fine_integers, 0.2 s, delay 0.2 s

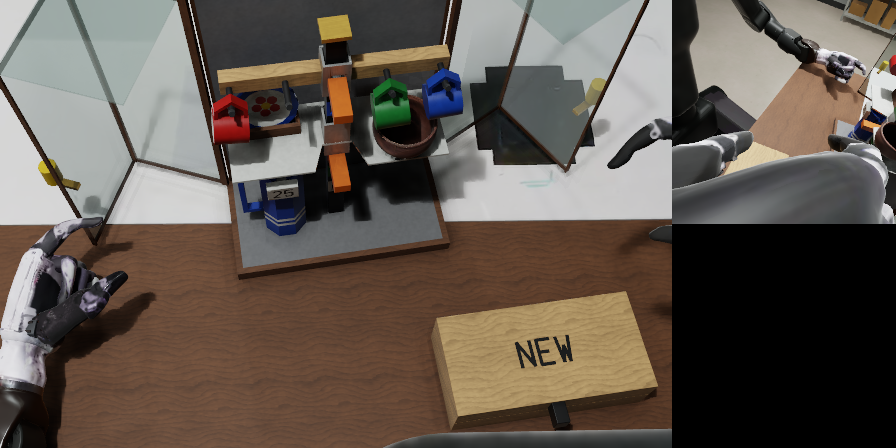R 411 -182 301, -33 84 -43, 88 44 18, 57, tips -25 82 166, -28 157 171, -36 102 114, -47 103 106, -63 105 95. L 459 292 102, 40 -87 28, 89 45 12, 55, tips 14 96 156, 12 171 153, 27 113 100, 43 111 100, 65 111 101. Camera 97 54 858, 46 0 -89, 1 -100 0
41148,-18212,30052,-10157,-18746,-8698,5658,-2545,8159,16570,-2768,15737,17114,-3560,10206,11423,-4661,10322,10648,-6279,10478,9483,45922,29169,10205,7910,10746,-8631,5494,1441,9607,15557,1242,17059,15328,2661,11322,10045,4302,11092,9980,6546,11067,10136

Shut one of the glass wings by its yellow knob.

44279,-19885,27699,-10182,-17557,-9637,6037,-2547,8181,16565,-2770,15690,17119,-3560,10206,11423,-4661,10322,10648,-6279,10478,9483,46778,34452,10695,8744,10535,-8930,3651,1475,10083,15485,1274,16419,15323,2659,11323,10035,4303,11092,9980,6546,11067,10136
